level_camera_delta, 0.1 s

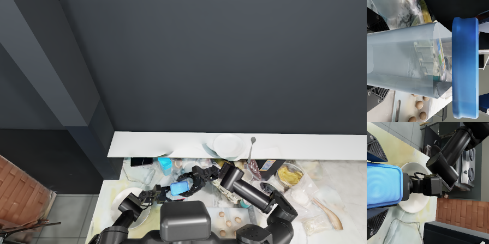R -1 1058 397, -81 56 -15, -18 0 98, 76. L 19 1197 406, 93 31 17, 18 1 -98, 66. Camera 1303, 2 76 65, 100 -3 0

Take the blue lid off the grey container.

R504497504501501499459 L500500500500500500459
